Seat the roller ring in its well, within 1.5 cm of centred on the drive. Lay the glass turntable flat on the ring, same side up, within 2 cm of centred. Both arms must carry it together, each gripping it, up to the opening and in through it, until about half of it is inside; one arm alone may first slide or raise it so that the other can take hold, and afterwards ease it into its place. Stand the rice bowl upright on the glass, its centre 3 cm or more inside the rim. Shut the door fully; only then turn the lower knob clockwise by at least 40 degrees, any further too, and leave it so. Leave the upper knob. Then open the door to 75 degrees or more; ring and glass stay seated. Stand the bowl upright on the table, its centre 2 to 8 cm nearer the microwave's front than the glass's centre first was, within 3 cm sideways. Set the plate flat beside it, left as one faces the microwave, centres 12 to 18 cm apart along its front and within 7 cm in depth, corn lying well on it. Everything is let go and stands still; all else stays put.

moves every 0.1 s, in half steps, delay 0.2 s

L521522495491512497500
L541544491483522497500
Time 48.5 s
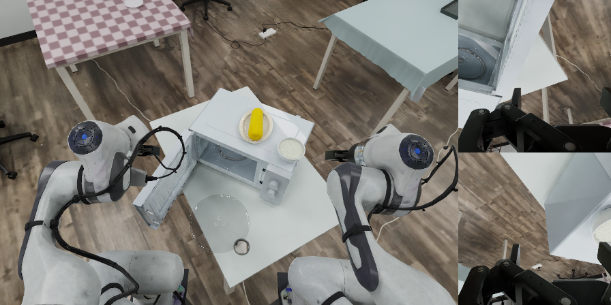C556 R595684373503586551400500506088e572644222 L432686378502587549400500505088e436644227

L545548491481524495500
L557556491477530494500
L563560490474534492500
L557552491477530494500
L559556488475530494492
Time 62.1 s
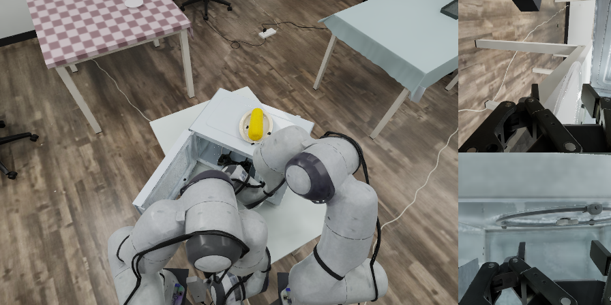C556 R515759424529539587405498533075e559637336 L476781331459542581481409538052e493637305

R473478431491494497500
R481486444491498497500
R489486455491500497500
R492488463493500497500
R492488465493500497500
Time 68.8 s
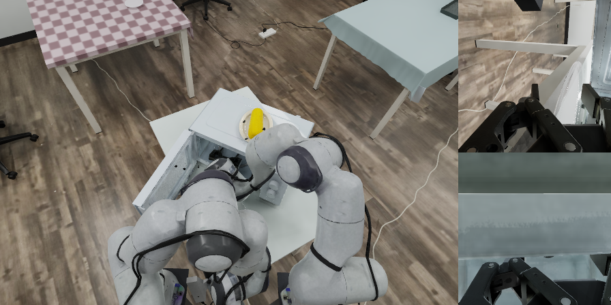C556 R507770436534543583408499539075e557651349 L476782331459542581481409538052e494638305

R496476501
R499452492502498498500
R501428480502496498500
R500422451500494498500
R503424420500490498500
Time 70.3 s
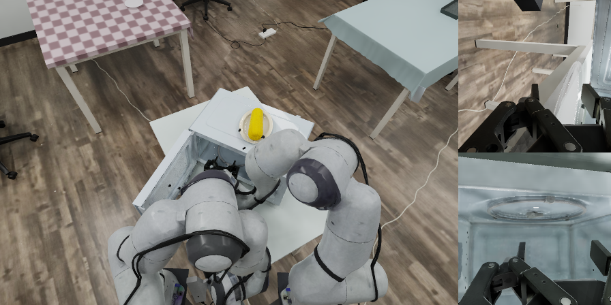C556 R502755414525543587404501527075e558634333 L476781331459542581481409538052e494638305

R520474462502498502500
R519476467
R519478467
R519478467
R517478469501500504500
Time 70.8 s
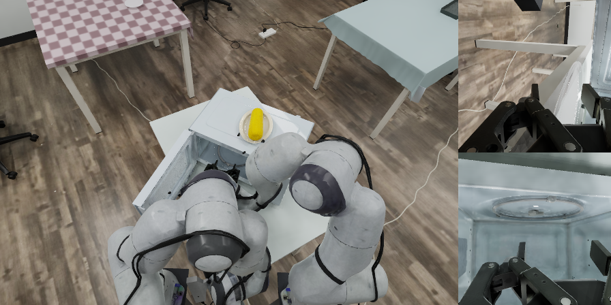C556 R502753409523542588403502525075e558631329 L476781331459542581481409538052e494638305

R518478475
R519480481
R520480485
R520482487
R520484487
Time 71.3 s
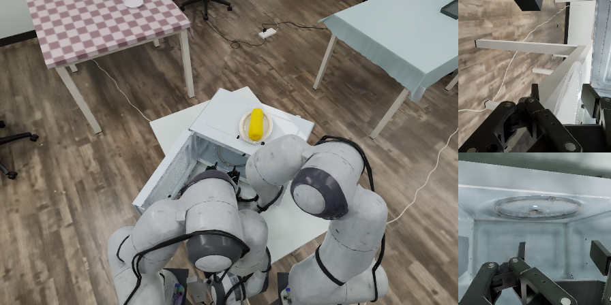C556 R502752407522542588403502524075e558630326 L476781331459542581481409538052e494638305

R520484487
R516484489
R511484492
R506488497
R500494500
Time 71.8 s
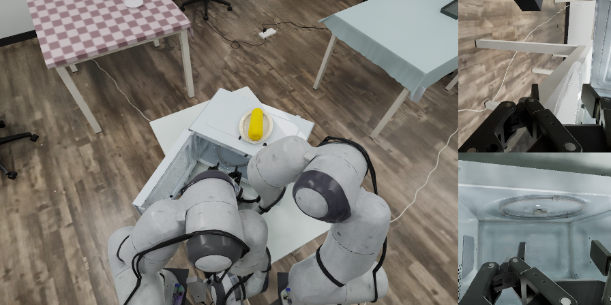C556 R504751405523543588403501525075e558628324 L476781331459542581481409538052e494638305

hold
R496506503
R496506503
R496506503
R496506503
R496506503
R496506503
R496506503
R496506503
R496506503
R496506503
R496504503
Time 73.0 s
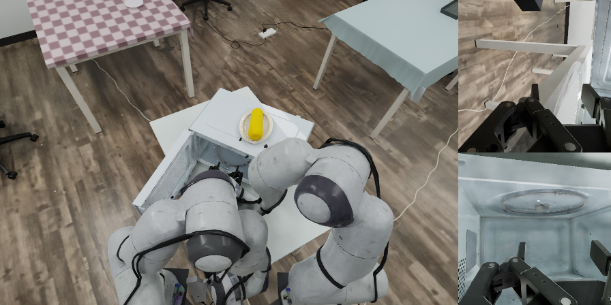C556 R505750405522542588403500524075e559627322 L476781331459542581481409538052e494638305

R499502504
hold
hold
hold
hold
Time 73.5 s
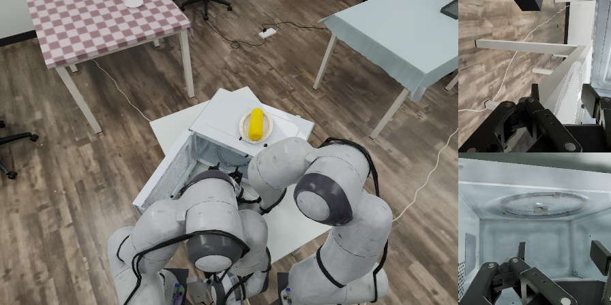C556 R504751405522543588403500525075e559628323 L476781331459542581481409538052e494638305

hold
R499488494496490488493
R498478488490480477493
R499470480485470468491
R502458475484466462500
R507448470485464460500
R512444464487464459500
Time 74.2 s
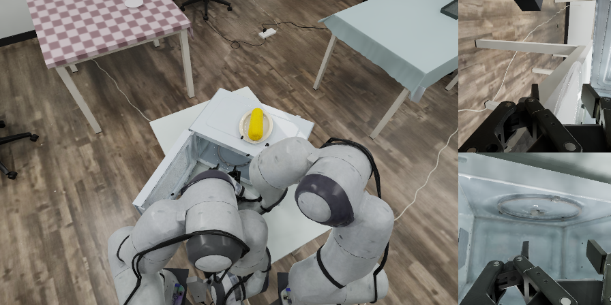C556 R502750404518547586402513513066e559626320 L476781331459542581481409538052e494638305

R516444459487464459500
R520444458487466459500
R522446458487466459493 L500492500498500500481
R524446460488464461493 L498484502498500500481
R526448461490464461491 L498474502498500500466
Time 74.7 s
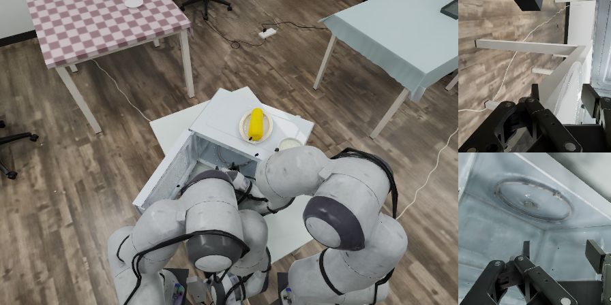C556 R501744400510554584408536488066e561620306 L476781331459542581481409538051e493637305

R530448463490464461500 L498466502498500500481
R535446464490464463500 L499454504498500500468
R537444466490462463500 L498448502498500500477
R541444467492460465495 L496436503496500501478
R545444464493460467495 L497426505496500501479
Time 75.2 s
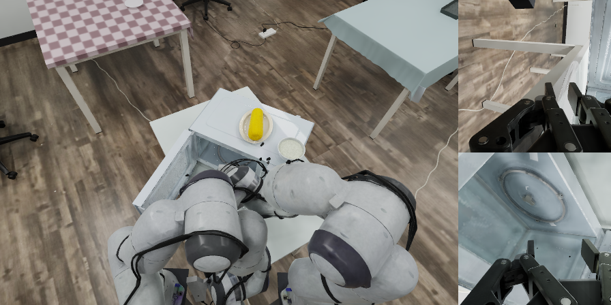C556 R503738395503561579424553462057e561617290 L476779332459541582481409536021e491635304

R549446462495460468493 L497418509494498499481
R550448459495460470500 L500414510493498497483
R552452457498458472500 L504416514488492490485
R553456455499456472500 L507420515485488484488
R553460453500456474500 L513422520482482475489
